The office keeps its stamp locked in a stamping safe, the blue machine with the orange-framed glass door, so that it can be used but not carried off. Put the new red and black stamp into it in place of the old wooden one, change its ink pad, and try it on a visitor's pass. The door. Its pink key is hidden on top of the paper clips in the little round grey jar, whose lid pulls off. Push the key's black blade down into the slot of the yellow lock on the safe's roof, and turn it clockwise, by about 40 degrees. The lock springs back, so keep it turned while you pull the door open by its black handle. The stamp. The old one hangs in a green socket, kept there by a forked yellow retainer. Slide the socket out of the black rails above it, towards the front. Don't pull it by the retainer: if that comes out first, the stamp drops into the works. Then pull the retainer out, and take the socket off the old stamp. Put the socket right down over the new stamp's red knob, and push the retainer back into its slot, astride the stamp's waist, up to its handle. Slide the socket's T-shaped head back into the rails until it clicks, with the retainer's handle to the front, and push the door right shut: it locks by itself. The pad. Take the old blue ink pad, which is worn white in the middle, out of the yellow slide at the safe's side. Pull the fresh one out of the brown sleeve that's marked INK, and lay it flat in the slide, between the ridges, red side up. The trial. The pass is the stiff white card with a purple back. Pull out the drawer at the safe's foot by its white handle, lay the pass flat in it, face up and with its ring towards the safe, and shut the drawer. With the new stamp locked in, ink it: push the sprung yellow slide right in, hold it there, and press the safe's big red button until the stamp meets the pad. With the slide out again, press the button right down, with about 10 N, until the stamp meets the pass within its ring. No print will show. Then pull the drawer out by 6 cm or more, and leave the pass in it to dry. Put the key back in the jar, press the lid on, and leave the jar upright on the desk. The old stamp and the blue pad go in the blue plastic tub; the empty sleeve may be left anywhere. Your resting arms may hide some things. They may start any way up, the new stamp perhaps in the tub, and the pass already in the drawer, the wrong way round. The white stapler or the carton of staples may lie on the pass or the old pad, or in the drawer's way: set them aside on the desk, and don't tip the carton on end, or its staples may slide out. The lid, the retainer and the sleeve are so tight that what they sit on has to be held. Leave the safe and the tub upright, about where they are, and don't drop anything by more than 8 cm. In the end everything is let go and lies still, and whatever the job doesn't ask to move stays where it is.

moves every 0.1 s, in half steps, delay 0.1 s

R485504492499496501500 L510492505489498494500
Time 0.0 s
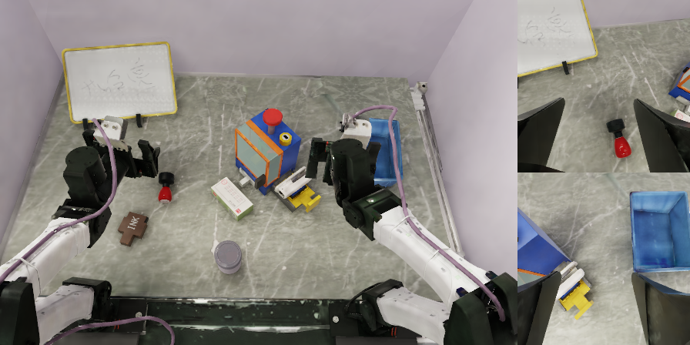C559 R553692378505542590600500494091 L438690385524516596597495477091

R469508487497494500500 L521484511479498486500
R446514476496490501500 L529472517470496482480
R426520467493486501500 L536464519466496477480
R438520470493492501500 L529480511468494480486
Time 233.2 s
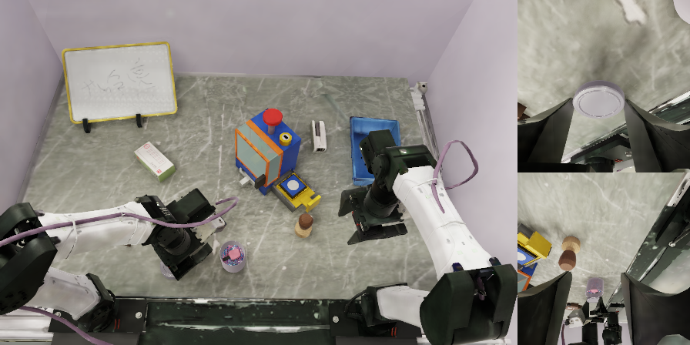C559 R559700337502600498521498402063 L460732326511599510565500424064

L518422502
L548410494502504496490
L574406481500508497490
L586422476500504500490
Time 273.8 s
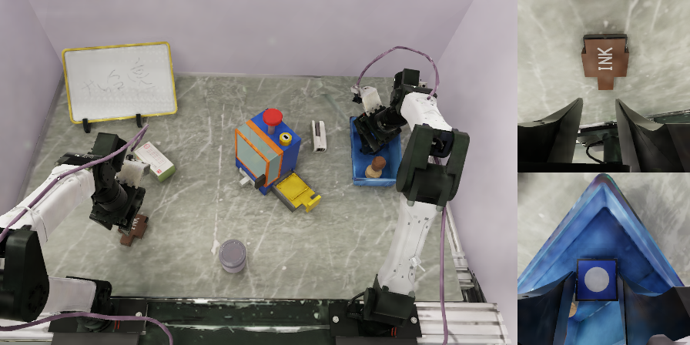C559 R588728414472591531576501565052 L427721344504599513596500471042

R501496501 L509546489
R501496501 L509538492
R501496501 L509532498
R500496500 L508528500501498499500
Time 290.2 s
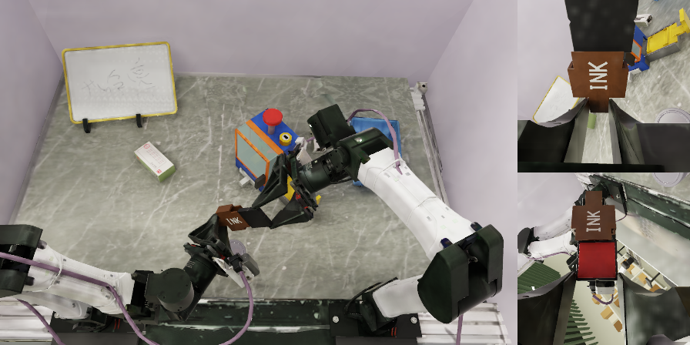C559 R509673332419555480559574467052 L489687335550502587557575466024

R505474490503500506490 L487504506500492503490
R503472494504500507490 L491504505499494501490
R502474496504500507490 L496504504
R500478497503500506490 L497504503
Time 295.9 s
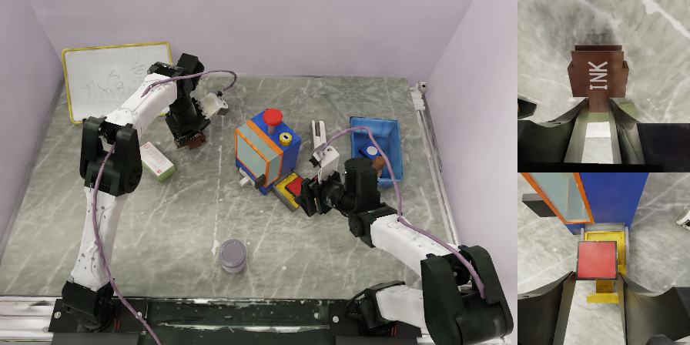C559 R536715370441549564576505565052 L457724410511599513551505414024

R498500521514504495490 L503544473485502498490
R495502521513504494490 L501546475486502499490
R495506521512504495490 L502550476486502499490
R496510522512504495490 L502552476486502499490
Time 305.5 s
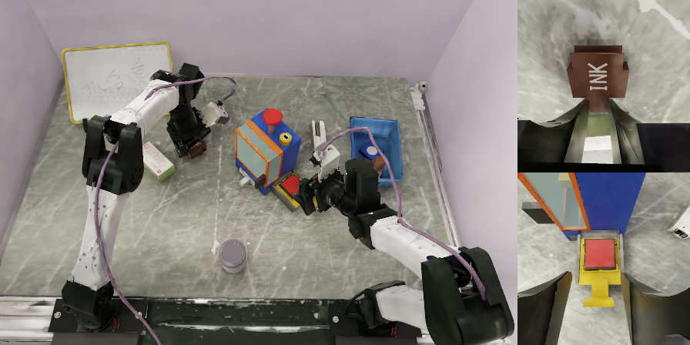C559 R536712371442544568576501565063 L457731407512599506551499414024

R498494504
hold
hold
hold
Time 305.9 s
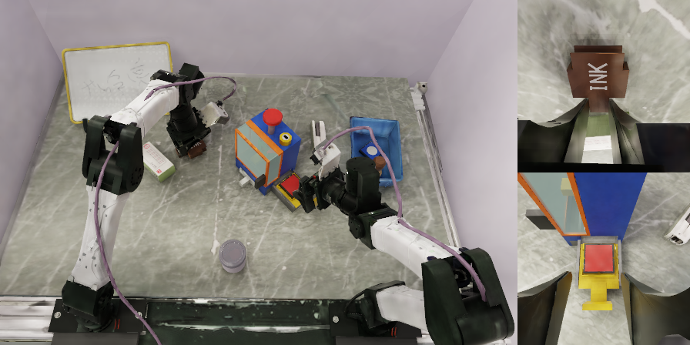C559 R536711372441543569576500565063 L457731407512599506551499414024

R501504499
R501504499
R501504499
R501504499
R501504499
R501504499
R501504499
R501504499
hold
R500504497
R500504497
R500504497 L499500501501500499517
R500504497 L499500501501500499517
R500504497 L499500501501500499515
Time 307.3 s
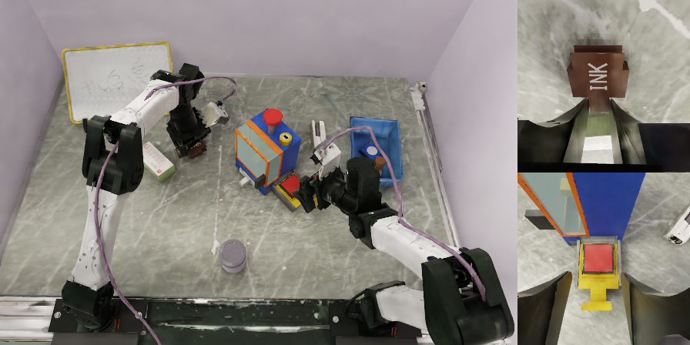C559 R536711372441543569576500565063 L457731407512599506551499414032

hold
R500504497
hold
L501496504
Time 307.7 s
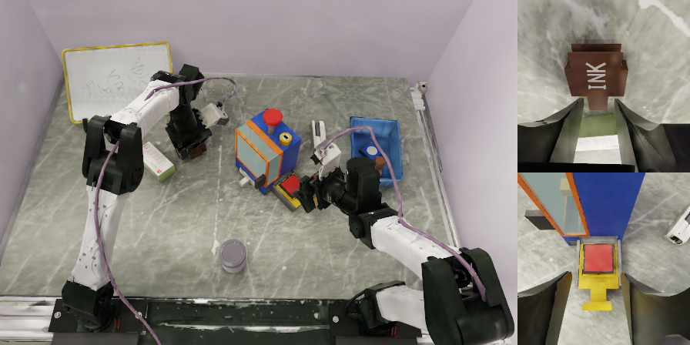C559 R536711372441543569576500565063 L456732406511599505551498414040

L500486506
L501476507
L501466507
L501458507
L501444510
L501434510
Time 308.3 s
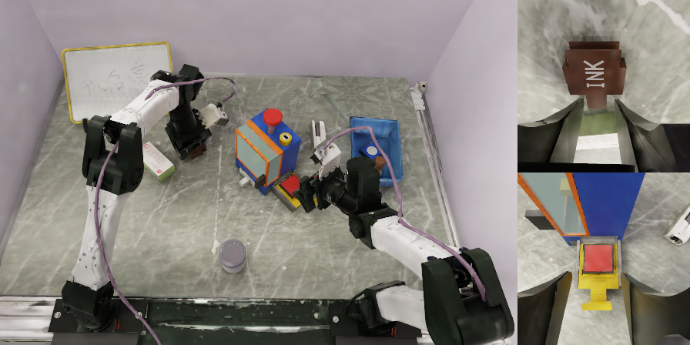C559 R536711372441543569576500565063 L456730406511599504551498414040

L503418503507496496500
L503406494510496493500
L511412476520490487494
L519410464532484479494
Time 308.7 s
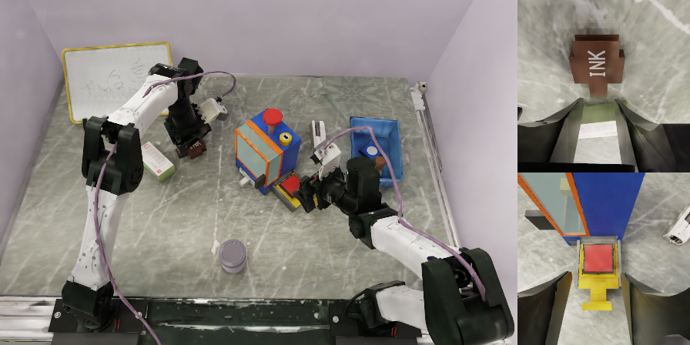C559 R536711372441543569576500565063 L456725406511599505551499414039

L534422458542480469500
L555432477553480463500
L572454496556482457500
L581470502553484457500
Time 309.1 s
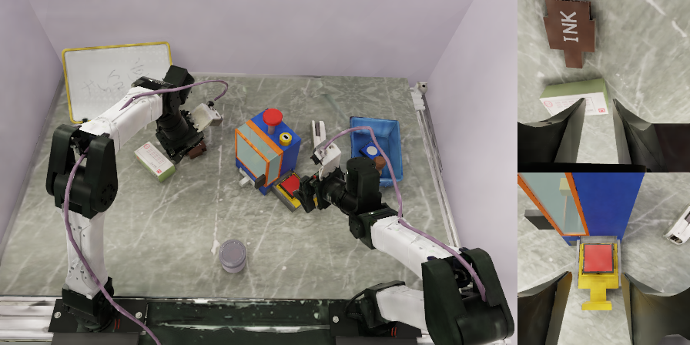C559 R536711372441543569576500565063 L457718392519596519557505418034

L583476508549486455500
L582472512549488455500
L583466514547488454500
L580464513547490454500
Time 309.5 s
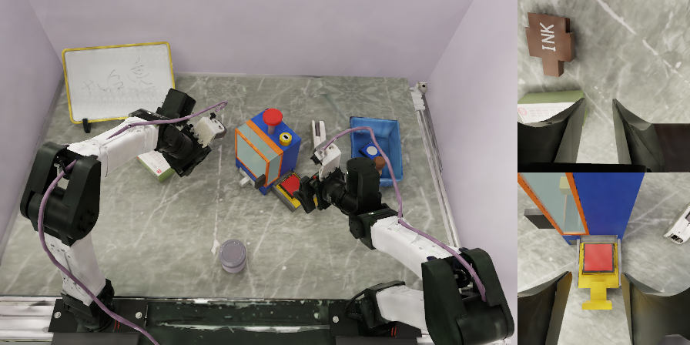C559 R536711372441543569576500565063 L464721386529589534562510422034

L584462512545492451500
L586464511542496448500
L587462510541498447500
L590460507541498444500
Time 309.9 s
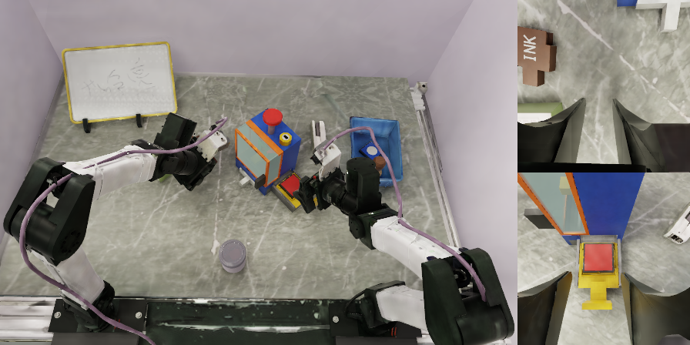C559 R536711372441543569576500565063 L471725381541579546565510425034

L592458505541500444500
L593454507541500441500
L590450512538502444500
L583444516536502445500
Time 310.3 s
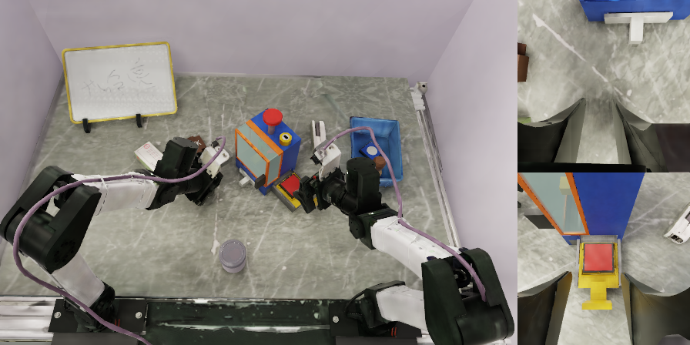C559 R536711372441543569576500565063 L480728376554566553566506425034

L570442523532502455500
L561452520526502460500
L555464515521502467500
L550472511517504471500
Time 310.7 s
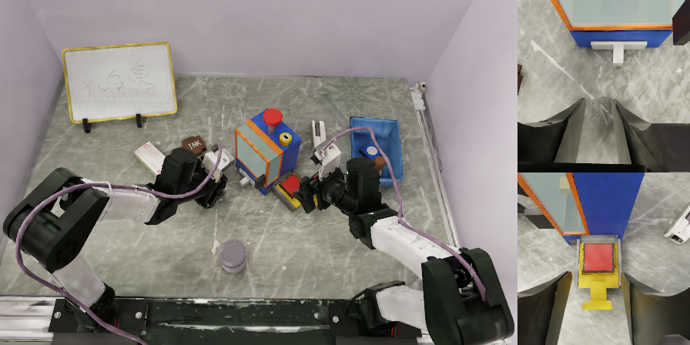C559 R536711372441543569576500565063 L486726377562552559567505426034

L543474509514504474500
L541472509512504475500
L539472507512502475500
L541476503512504475500
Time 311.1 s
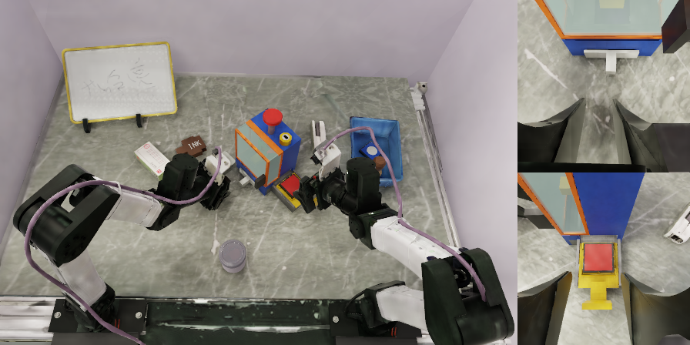C559 R536711372441543569576500565063 L489726377565547559566503425034

L538478503511504476500
L529476506511504479500
L527470508511502482500
L524468508509502483500
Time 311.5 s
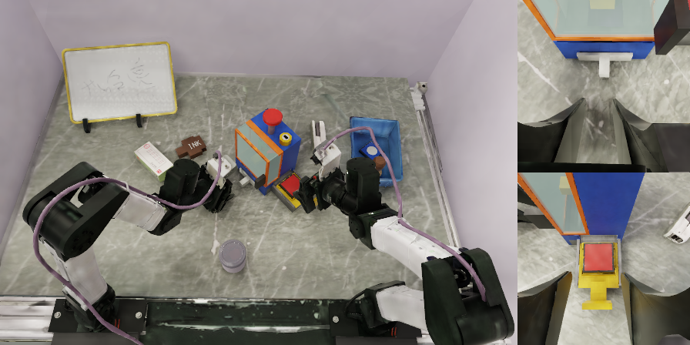C559 R536711372441543569576500565063 L491727376567543560566502425034

L524470508508502485500
L520474507506502486500
L520476507506502489500
L518478505506502489500
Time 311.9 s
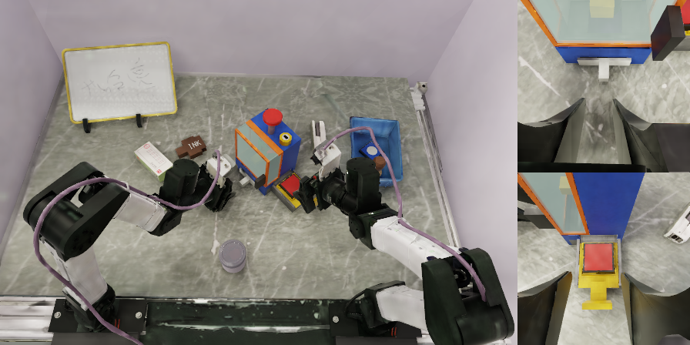C559 R536711372441543569576500565063 L492726377568541560566501425034

L514484503505502493500
L510488505503502494500
L504494504
L501496504
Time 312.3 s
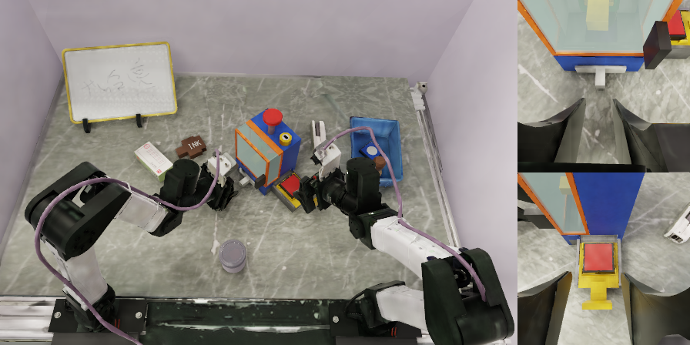C559 R536711372441543569576500565063 L494724377571537560565500424034

L500498503
L498498504
L498498504
L498498504
L498498504
L498498504
L498498504
hold
L508502509
L516508515
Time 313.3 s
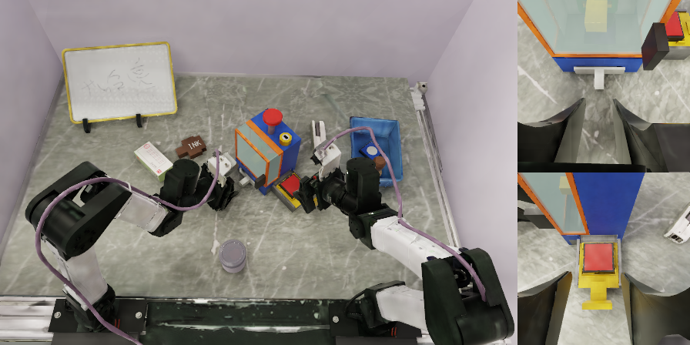C559 R536711372441543569576500565063 L494724377571537560565500424034

L523514522
L526520525
L530518524
L533514524
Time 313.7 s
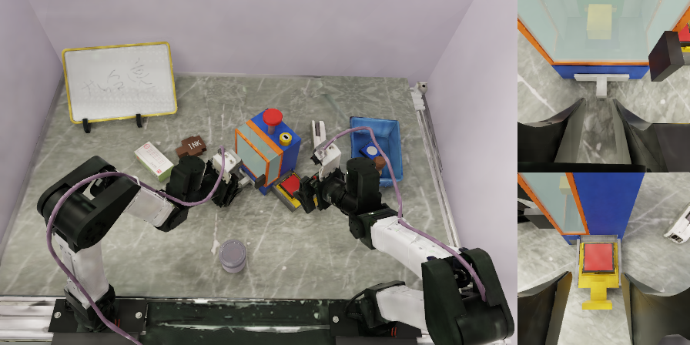C559 R536711372441543569576500565063 L497726381571538560565499424034

L530512521
L526510520
L518506514503496497471
L511500509503496497471
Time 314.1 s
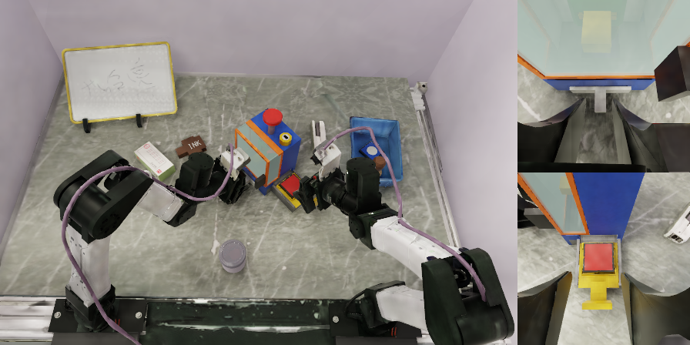C559 R536711372441543569576500565063 L501729384571538559564499423030

L506496503503496497481
L504496504504496499492
L504496504504496499492
L504496504504496499492
L495496494504496499490
L484496485
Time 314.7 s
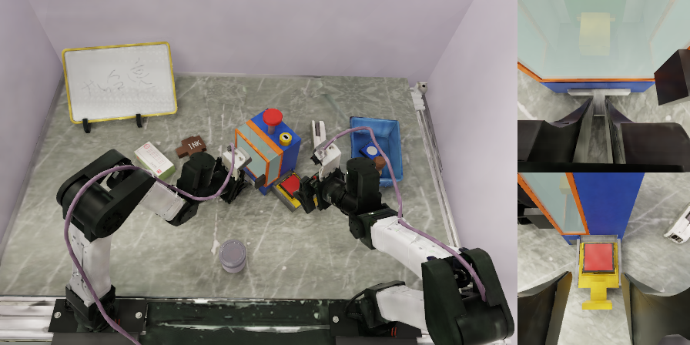C559 R536711372441543569576500565063 L502729384572538558563499423014

L473498476
L462498467
L450498457
L440498449
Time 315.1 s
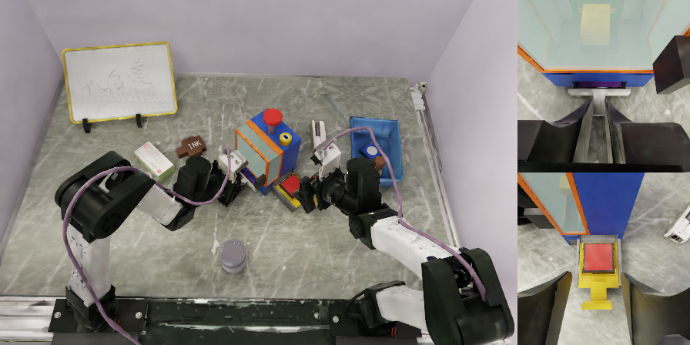C559 R536711372441543569576500565063 L499729381571536560565499424014

L439500445
L443498446
L451498453
L459498459
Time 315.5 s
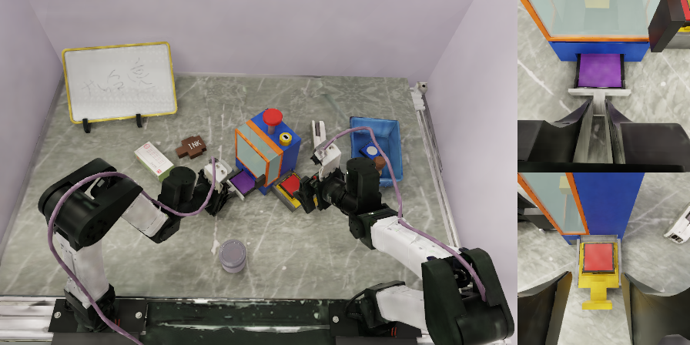C559 R536711372441543569576500565063 L491729375571536561565500424014

L465498464
L470498470
L474498472
L476498473
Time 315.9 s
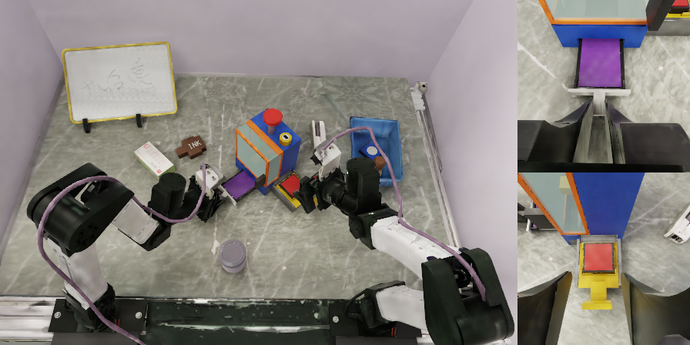C559 R536711372441543569576500565063 L487729371571536561565500424014

L477498475
L477500475
L478498476
L481498479
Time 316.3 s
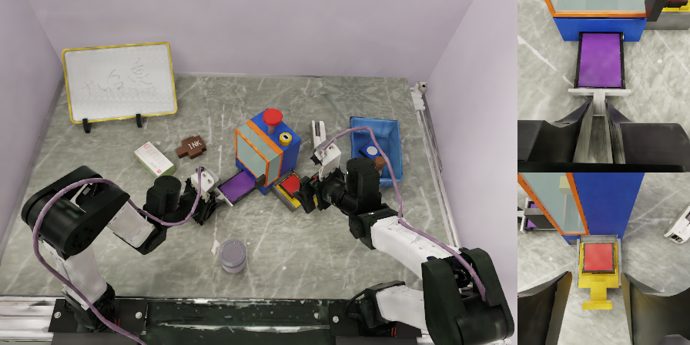C559 R536711372441543569576500565063 L484729369571536561565500424014

L487498482
L489498485
L491498487
L491498487
L491498487
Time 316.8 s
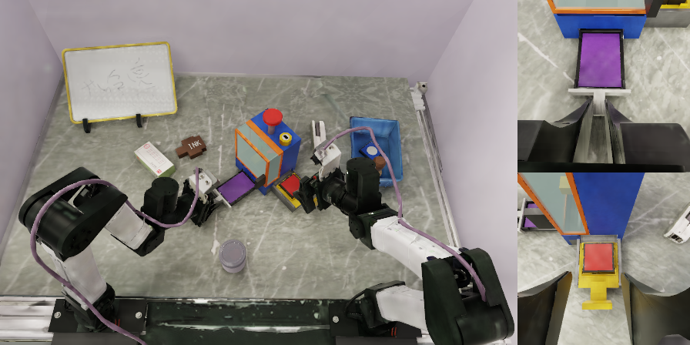C559 R536711372441543569576500565063 L483729368571536561565500424014

L492498488
L496498493
L496498493
R496486498500496494500 L496498493500500500519
R492474494498492489500 L496498493500500500519
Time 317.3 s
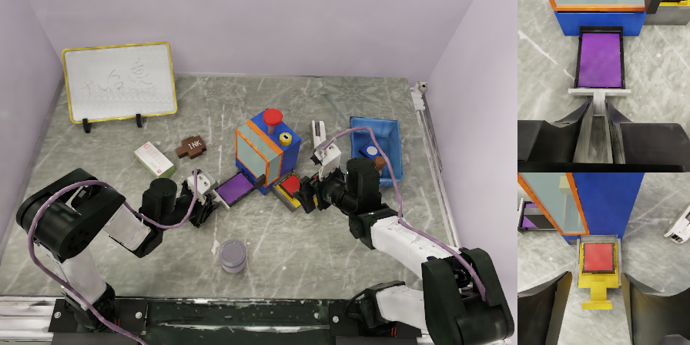C559 R536712372441543568576500565063 L483729368571536561565500424015

R486454491497488481500 L497498494500500500517
R480430493500482476500
R476416489500476470511 L496494493
R478418479496474463511 L492486491
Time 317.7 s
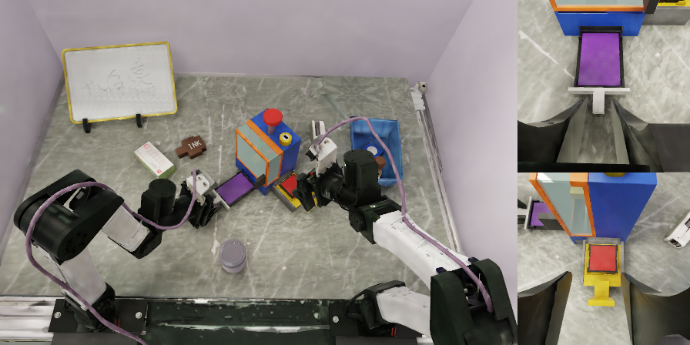C559 R533703371440548564572495570065 L482728367571536561565500424032

R487450480493480469508 L492488491
R481458477492476464500 L490486492
R478464476489472461500 L486494488496500504500
R460454485491466457500 L482494484493500504500
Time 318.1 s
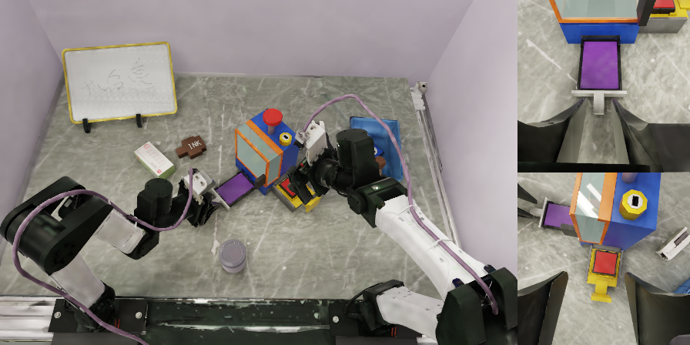C559 R530694369441556558563488576074 L482724366572533561565501424032

R448448493493462457500 L482490484494500505500
R442464496494460454500 L479488484491500505500
R441476497492460453500 L477492483490500507500
R435482503494458454500 L464490484487502504540
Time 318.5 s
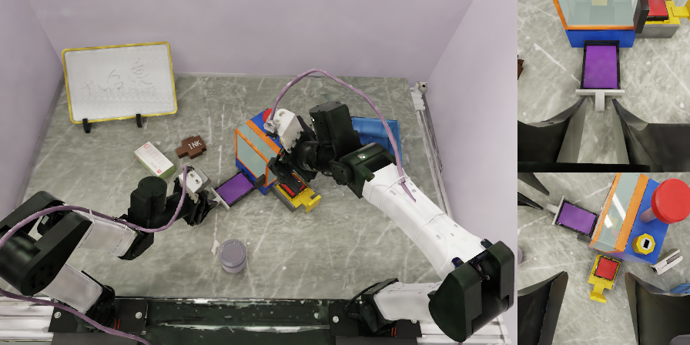C559 R519683370442568544542479588074 L480718365572532562565500424032

R432484508495458456500 L454488485483504502540
R457492504497470467500 L462500486484504504536
R456496505496470469500 L461498484480508502510
R452496506497468467500 L457496485475510499506
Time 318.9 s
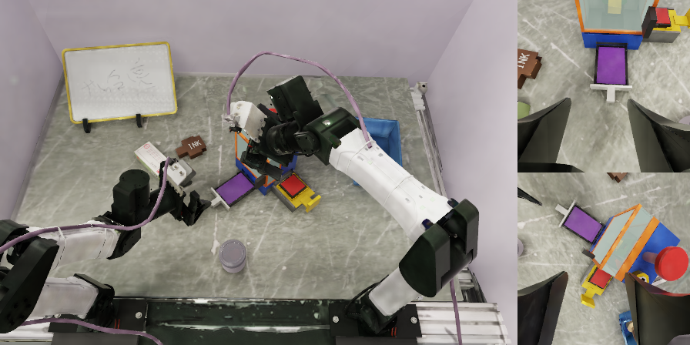C559 R509681372446577535525475594074 L473713365571531563567498426077

R450490511498472474500 L462496488476512500500
R440500511498468472500 L456480502471510494500
R445512505496466466500 L457476504462514494500
R439512510497460462500 L453484505449514492500
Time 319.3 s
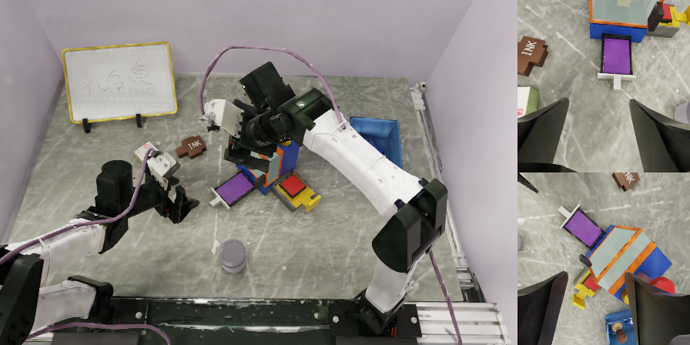C559 R499678375451583527507473596074 L465710366573537558566487426080

R437526509498456459500 L452488504444514492500
R460550498495456453500 L464506493435516489500
R476560495494456452500 L468518486431516487500
R493574490494458449500 L471516483433514480500
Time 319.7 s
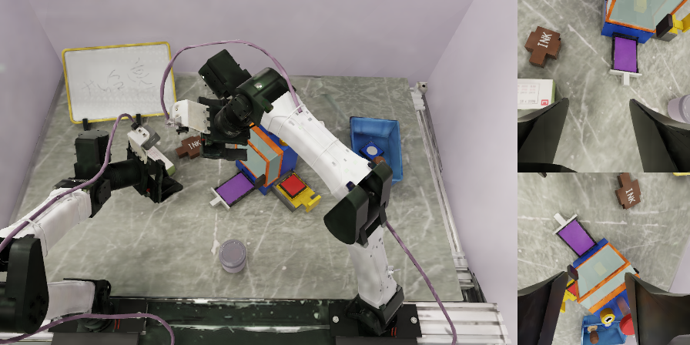C559 R487681379459589520487472595074 L456705372574544551565472430080

R503584486494456449500 L469510487437510476500
R518598478492458450500 L474504486443508471500
R526602479494460454500 L478500488449508468500
R525582483496466463500 L488496484459508470500
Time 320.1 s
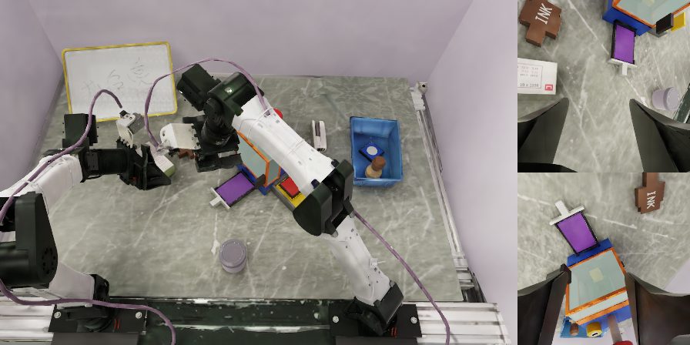C559 R486693379475596511464480591074 L449707374578549538561449440080

R520578490499468469500 L489492488462506467500
R510560499501468477500 L491488490465504467500
R507566499500470479500 L489486497467502467500
R503546497499476484500 L495488494476502473500
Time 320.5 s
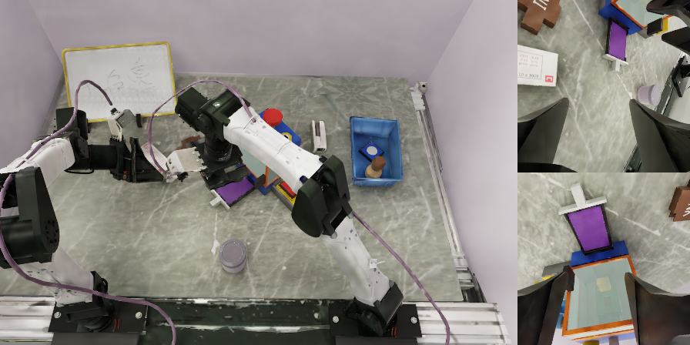C559 R490705377490599505450490586074 L446707375583545532555434449080

R503546497498480486500 L499488493479502474500
R503548494498480486500 L500488492480502475500
R505554493495482483500 L497488497481500477500
R505554490495482483500 L494488500483500478500
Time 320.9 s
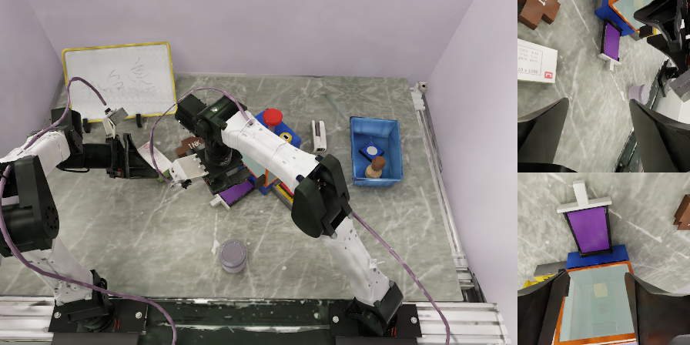C559 R491710377494600505443493582074 L444706375587540529550425456080

R503546492495484486500 L499488499484500479500
R503536492495488488500 L501488499487502482500
R505536490495488488500 L504492496489502485500
R505536490495488488500 L506492495491502487500
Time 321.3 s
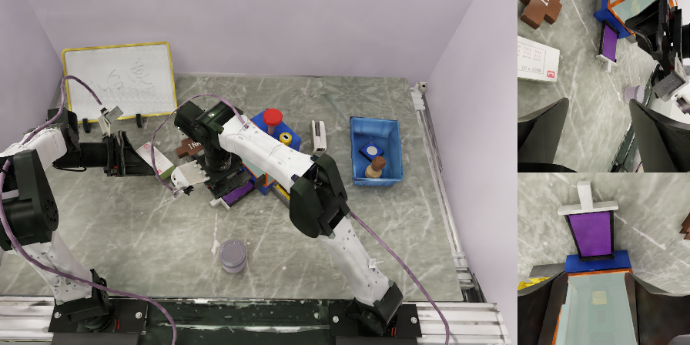C559 R491713377496600504439494579074 L443706376588538529547422459080

R506542489495488486500 L504492496492502488500
R506542489494488484500 L504492496492502488500
R506538489494490487500 L504494496493502490500
R506534489494492487500 L504496496496502493500
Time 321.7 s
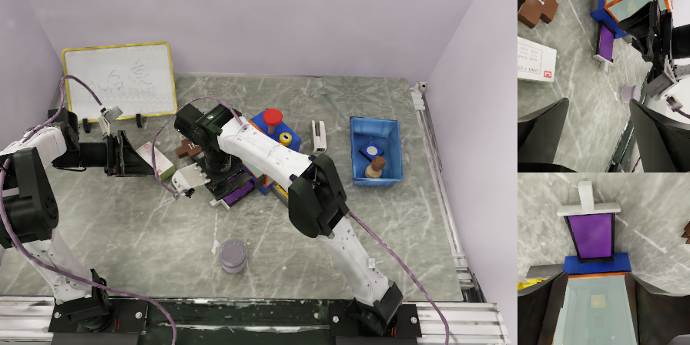C559 R491716377499600504437496577074 L443705375589535528544420460080

R506526489493492490500 L503496497
R506522489495494491500
R506522489495494491500
R506522489495494491500
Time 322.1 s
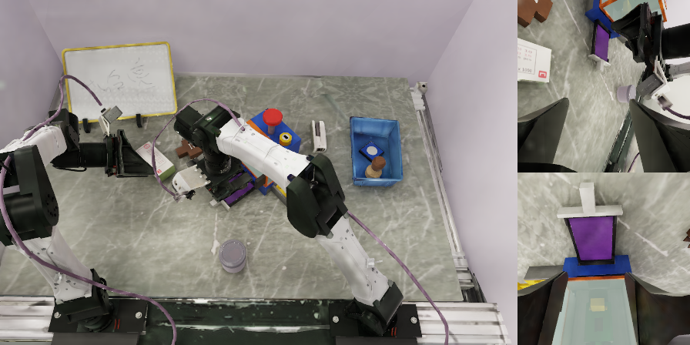C559 R491717377499600504436497577074 L443704375590534527542418461080

R506520489495496491500
R505516490496496493500
R505508493
R504500496
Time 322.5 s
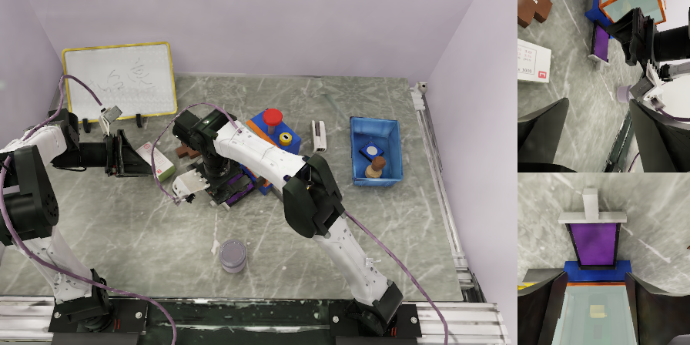C559 R491720376502600502434500575074 L443704375590534527542418461080

R504496499
R504496499
R504496499
R503496497
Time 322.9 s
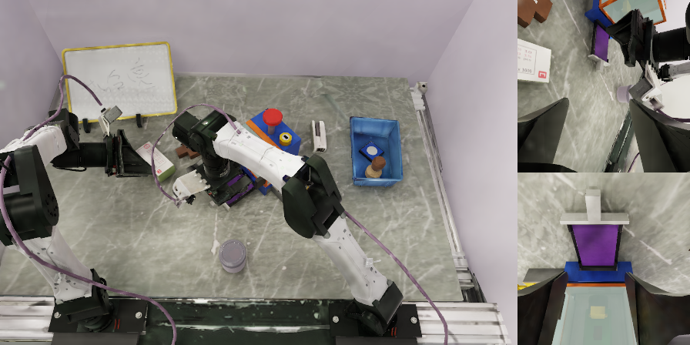C559 R491720376503600502434500575074 L443704375590534527542418461080

R501496499
R500496500
R500496500
hold
R499496501
hold
R499496501
hold
hold
R499496501
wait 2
R500512503501502501492
R500526503501502501492
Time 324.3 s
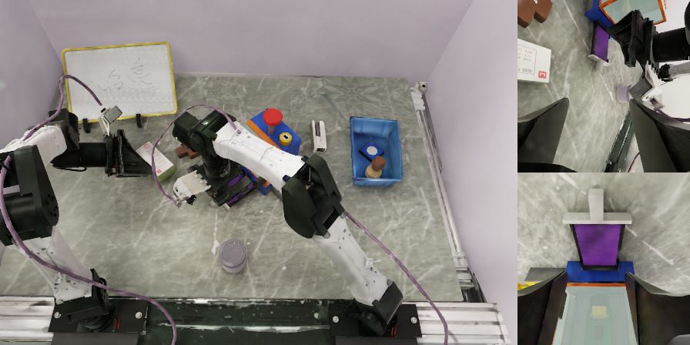C559 R492720376503600501434501575072 L443704375590534527542418461080

R501538504501502501494
R498540507
R492528512505500506500
R491524514505500506500
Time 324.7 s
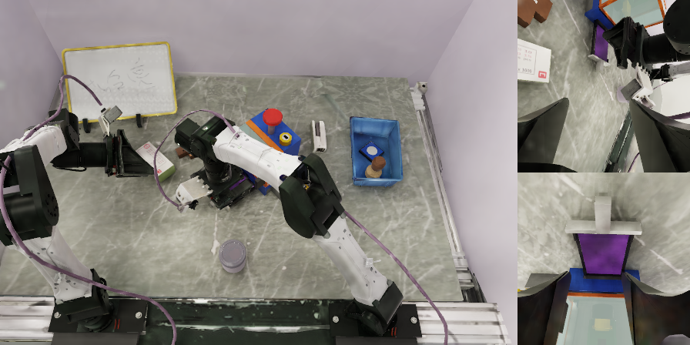C559 R493725375505600500434503575066 L443704375590534527542418461080

R492520512505502506500
R494518511504502504500
R495522510
R495522510
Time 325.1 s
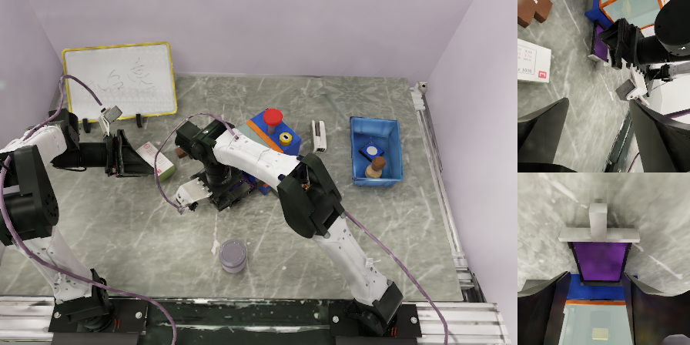C559 R492727375504600501434502575066 L443704375590534527542418461080

R497526508
R498522507
R498518507
R500516506
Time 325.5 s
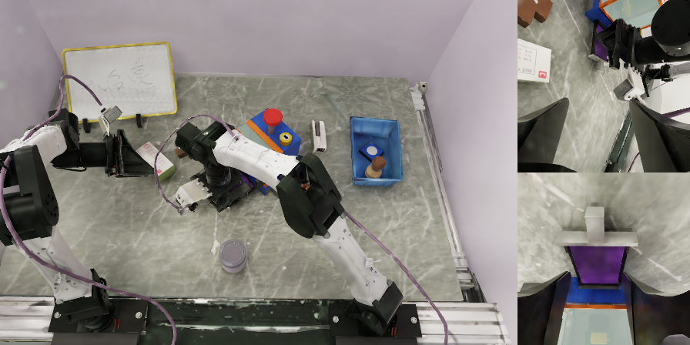C559 R492729375503600501434501575066 L443704375590534527542418461080

R500516506
R500514506
R500514506
R501512504
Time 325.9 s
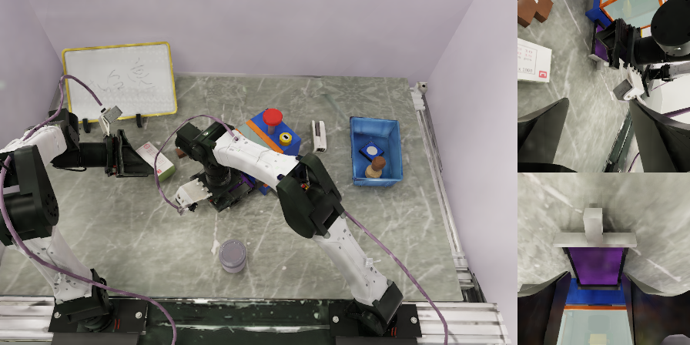C559 R491729376503600502434500575066 L443705375590534527542418461080

R501512501
R501508501
R501504501
hold
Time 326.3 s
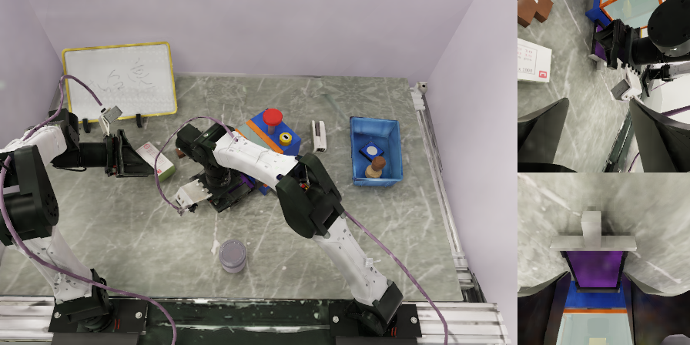C559 R491730376502600502434500575066 L443705375590534527542418461080

hold
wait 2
R501504499500500500494
R501504499500500500494
R500504500500500500479
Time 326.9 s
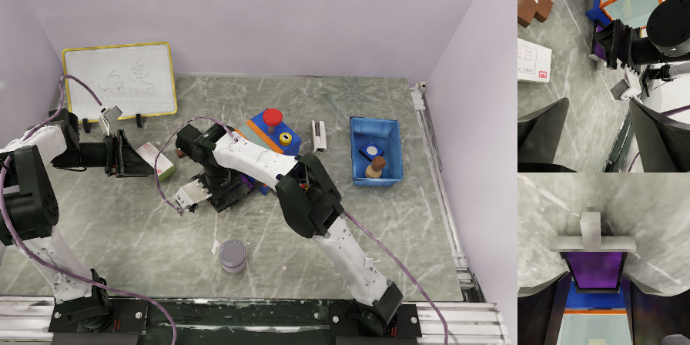C559 R492731376503600502434500575060 L443705375590534527542418461080

R499500501500500500482
R500500500499500501487
R499500499499500501488
R499500499499500501488
hold
R500490500
R500482500
R500474500
R499464499
